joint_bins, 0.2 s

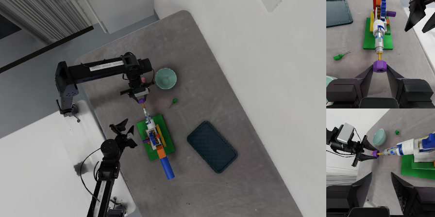R joints 58 92 56 2 10 63, 271 70 142, 58 57 -58, 6 -74 -67, 50. L joints -5 122 101 -75 41 93, 376 158 97, -17 -63 -76, -98 14 10, 33. Camera 413 -17 936, 5 10 -99, 88 -47 0

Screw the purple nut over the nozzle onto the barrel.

128 128 128 128 128 128 149 126 128 126 131 128 125 0
